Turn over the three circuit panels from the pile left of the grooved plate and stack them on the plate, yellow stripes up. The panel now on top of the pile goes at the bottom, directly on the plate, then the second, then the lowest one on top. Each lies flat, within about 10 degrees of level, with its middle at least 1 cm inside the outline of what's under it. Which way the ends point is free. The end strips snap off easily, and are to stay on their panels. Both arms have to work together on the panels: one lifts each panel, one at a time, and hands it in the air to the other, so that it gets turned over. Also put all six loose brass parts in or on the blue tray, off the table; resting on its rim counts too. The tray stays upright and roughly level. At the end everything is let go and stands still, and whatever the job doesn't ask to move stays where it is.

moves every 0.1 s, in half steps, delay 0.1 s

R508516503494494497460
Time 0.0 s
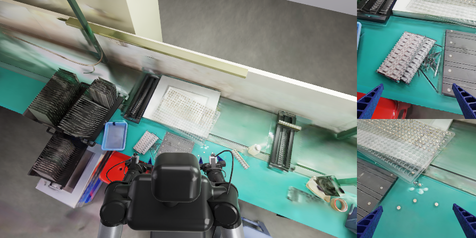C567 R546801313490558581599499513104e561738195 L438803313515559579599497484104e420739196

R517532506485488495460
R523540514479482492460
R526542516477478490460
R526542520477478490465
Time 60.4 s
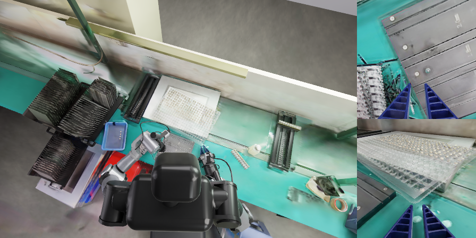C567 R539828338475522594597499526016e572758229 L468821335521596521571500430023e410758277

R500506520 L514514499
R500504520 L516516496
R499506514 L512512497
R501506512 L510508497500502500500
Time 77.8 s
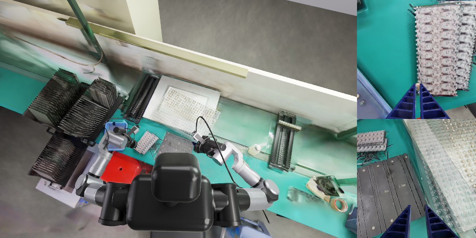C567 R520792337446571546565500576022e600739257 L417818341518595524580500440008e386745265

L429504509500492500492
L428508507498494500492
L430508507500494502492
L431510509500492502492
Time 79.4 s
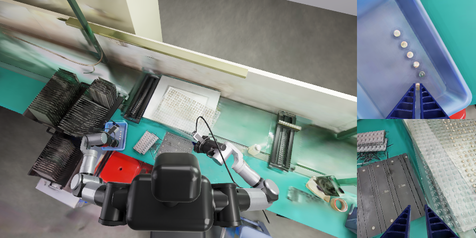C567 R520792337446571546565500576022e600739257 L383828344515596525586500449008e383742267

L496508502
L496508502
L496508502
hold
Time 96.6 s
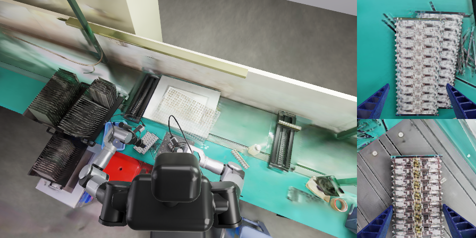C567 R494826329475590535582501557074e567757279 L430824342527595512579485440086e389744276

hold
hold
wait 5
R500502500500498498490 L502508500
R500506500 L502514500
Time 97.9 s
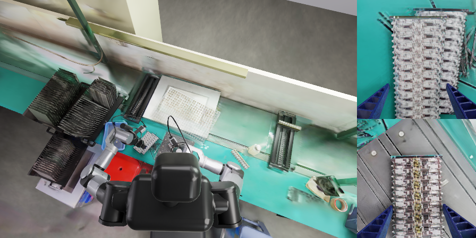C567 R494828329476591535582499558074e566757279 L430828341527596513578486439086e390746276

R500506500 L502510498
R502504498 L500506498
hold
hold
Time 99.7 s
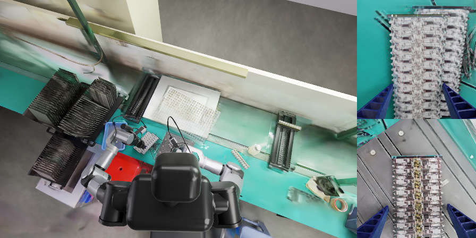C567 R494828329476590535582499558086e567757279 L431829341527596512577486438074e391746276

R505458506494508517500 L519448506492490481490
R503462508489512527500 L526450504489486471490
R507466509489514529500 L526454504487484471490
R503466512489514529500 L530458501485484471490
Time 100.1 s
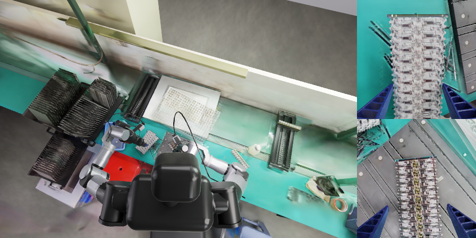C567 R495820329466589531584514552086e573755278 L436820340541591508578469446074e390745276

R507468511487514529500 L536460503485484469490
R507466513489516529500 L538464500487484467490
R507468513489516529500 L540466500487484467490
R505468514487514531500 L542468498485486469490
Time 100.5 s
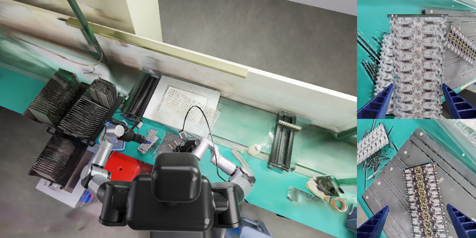C567 R495813330450583527583537541086e580753274 L444811340561579504574446459074e391746277

R510470517487516529500 L544468500485484469490
R510472517489516527500 L544468500485484469490
R508472517489514529500 L544470498485484467490
R508472519487516529500 L544470498485484467490
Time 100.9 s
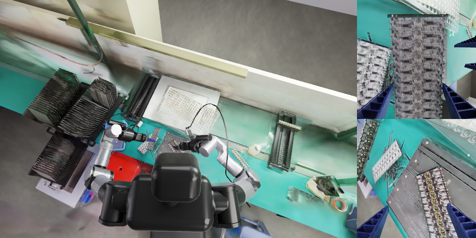C567 R496807332435572524576559528086e584751270 L454805340577564504562426474074e394749276

R510474521487516527500e502506478 L544472498485484469490
R508472519487516529500 L546474498485484469490
R506472520487516529500 L546474500485484467490
R506474520487516529500 L546474500485486467490
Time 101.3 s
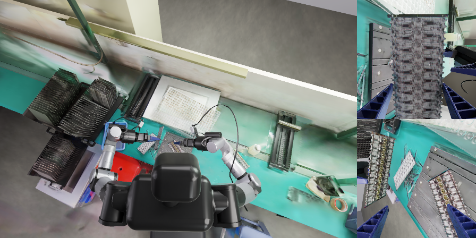C567 R496800335423559525563576514086e585752266 L464799339589545508545411489074e398753274

R506474522487516529500 L546474500485484469490
R506474522487516529500 L546476500485484469490
R502474524487516529500 L546476498485484467490
R502476522487516527500 L546476500485484467490
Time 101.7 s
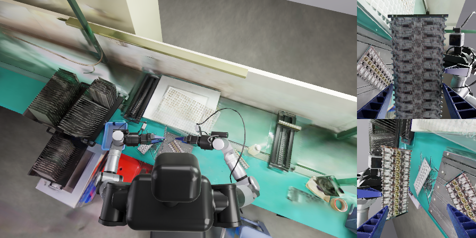C567 R497795338415545528547588501086e584754263 L473794339596527513527404502074e404758271

R500478520486514525500 L542480498487486471490
R498482516490510523500 L536482499490488475490
R497488514492508519500 L528486499490490481490
R501496508495506509500 L514492501495494488490
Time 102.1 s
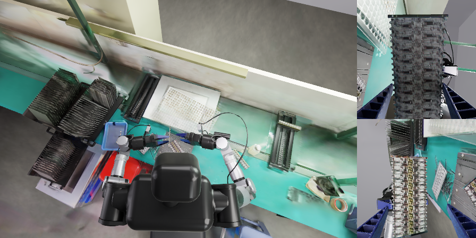C567 R496789342410530533527595488086e579757261 L483789339597506522503401514074e412762266

R497498506497506506500 L510492501497496490490
R493496507497506510500 L512490501495494490490
R494496505495506511500 L514492499495494490490
R496498504497504506500 L512492501497496490490
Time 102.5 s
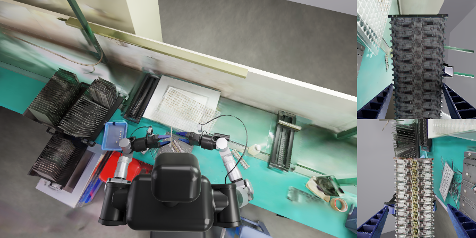C567 R495788343410525535520597484086e577758260 L486788339597500526496402518074e415764264

R496498504497504506500 L510492501497496492490
R497498506497504506500 L508494501497496492490
R497498506497504506500 L508492501497496492490e496498498
R497498506499504506500 L508494501497498494490e492498499
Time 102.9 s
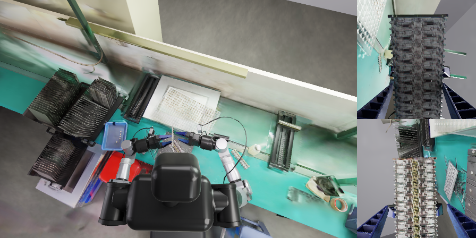C567 R493788344409521536515597481086e576759260 L488786339596495528489403520074e417765262

R498500504 L506500495
hold
hold
hold
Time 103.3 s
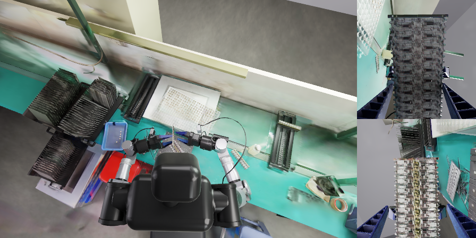C567 R493787344409520537513597480086e575760260 L489786339596494529488403521074e416765262

hold
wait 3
R492500501
R486502499
R482502498
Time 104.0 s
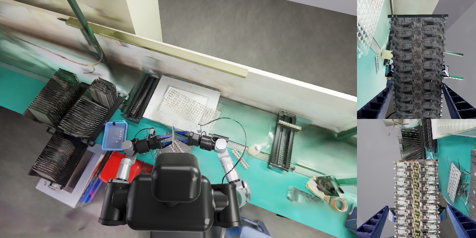C567 R492788344410520538513597481086e574760260 L489786339596494529488403520074e416765262

R484500498
R486500497
R486500499
R486500499500500502500
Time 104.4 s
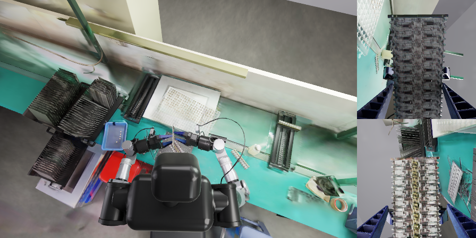C567 R490788344410520538513597480086e573760260 L489786339596494529488403520074e416765262

R488500499
R494502499
hold
hold
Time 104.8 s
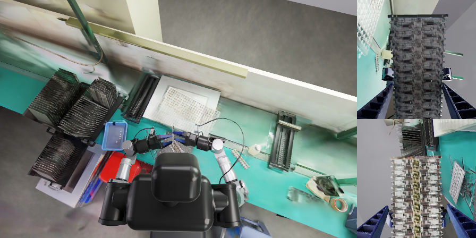C567 R488788344409519538512597480086e572761260 L489786339596494529488403520074e416765262

hold
R498500498500500500460
R498500498500500500460
R500500498500498500460
R500502498500498500460
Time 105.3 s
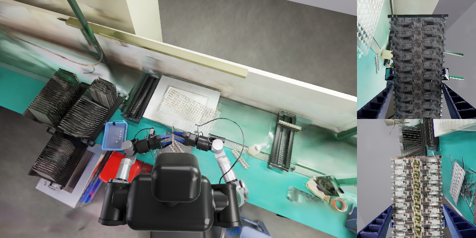C567 R488788344409518538512597481074e572761260 L489786339596494529488403520074e416765262

R500502498500500500460
hold
hold
hold
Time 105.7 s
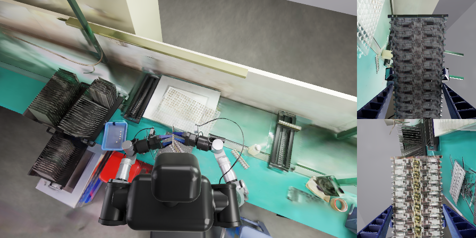C567 R488788344409518538512597481074e572761260 L489786339596494529488403520074e416765262

hold
L500498502500500498514
L500498502500500498513
L500500502500500500511
L500506498
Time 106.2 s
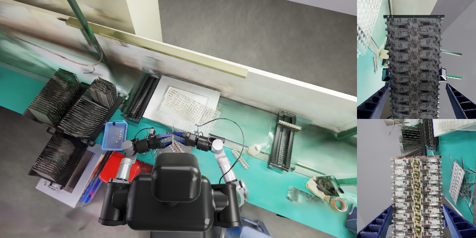C567 R488788344409519538512597481074e572761260 L489785339596493529486403520086e416765263

L500506498
L500506498
R514498501503496492490 L480510498503502506500
R528498499506492483490 L460514498505504512500
R534502499512490477490 L450516501510508521500
R532504495513488473490 L453518496513514531500
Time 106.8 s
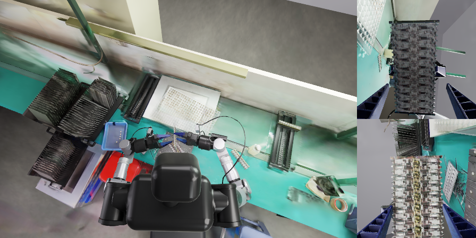C567 R491788344410523536518597483074e575759261 L485786339596495527490402519087e414764263

R527512487513486471490 L454518498515516535500
R523514486515484470490 L456520498517516533500
R516520482515486470490 L456522498517516533500
R512522483515486470490 L456524498515516535500
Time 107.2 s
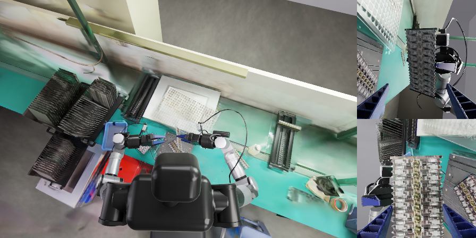C567 R497792341414541529542591497074e583754263 L474790338597517516516402506087e404758268

R506524481513486473490 L456526498515516535500
R504524482513486473490 L456526498515516533500
R500526482513486471490 L456528498517518533500
R498526482515486470490 L458528500517518533500
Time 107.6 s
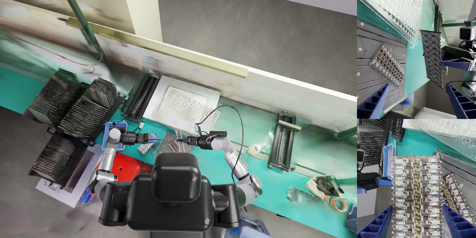C567 R499797337420554526558581509074e586752265 L466794338593536509537407494087e398753272

R496524482515484472490 L458530500515516533500
R494526482513484473490 L458532500515516535500
R493526487513486471490 L458532500517516535500
R493526487513486471490 L460532500517516533500
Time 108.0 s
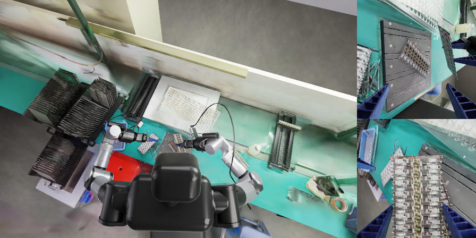C567 R499805334433570525574562525074e586750268 L457801338581559504558422476087e393748275

R489526487515484472490 L460534500515516533500
R489528487513486473490 L462534502515516533500
R487528487513486473490 L462536502517518533500
R487528489513484471490 L464538501517518533500
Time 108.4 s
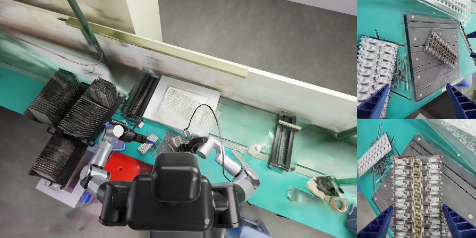C567 R498811331448581527583541538074e583751272 L449808338565576503570441461087e390745277

R487528491513486471490 L466538501517516533500
R487528493513486473490 L468538501515516533500
R487528493512486475490 L472540501515516531500
R492524497510488477490 L478534502512512525500
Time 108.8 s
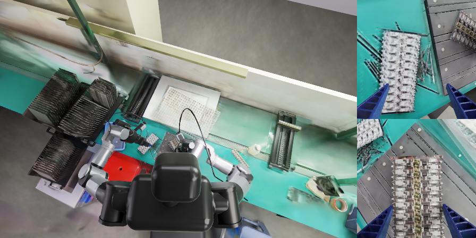C567 R496818329463588531585519550074e576754276 L442816339546588506576464446087e389743277

R494518499508490481490 L482528500510510521500
R494516501507494487490e476510500 L486522501507508515500
R494516501505496493490e482510496 L492518501505506512500
R496516498501498494490 L494518501505504510500
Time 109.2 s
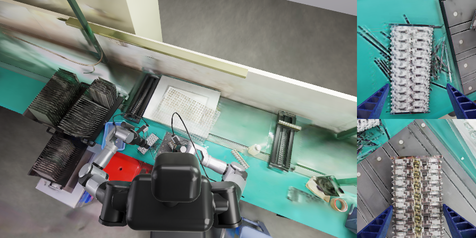C567 R495821329471590534583505556074e570756278 L439821339535593509576478439087e389744277

R496512500 L496514500505504508500
R496508502504498496490 L494514499503504508500
R498508502504498496490 L494514499503502506500
R496510500502498496490 L494514501503502506500
